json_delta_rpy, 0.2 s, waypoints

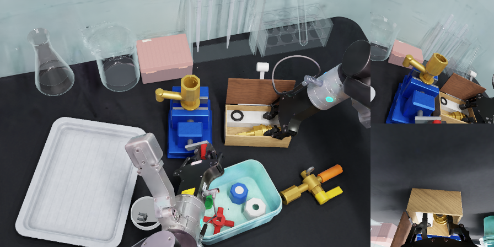R 573 -190 39, 18 46 -87, -97 20 -9, 33. L 503 -38 87, 87 -36 -35, -14 -85 51, 16. Camera 98 59 852, 52 -8 -85, -15 -99 0

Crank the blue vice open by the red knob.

{"right": {"position": {"x": -0.8, "y": -0.2, "z": 10.6}, "rotation": {"roll": -0.2, "pitch": 0.2, "yaw": 0.0}, "grip": 0.45}, "left": {"position": {"x": 1.8, "y": 9.1, "z": 12.0}, "rotation": {"roll": -0.1, "pitch": -0.2, "yaw": -0.1}, "grip": 0.03}}
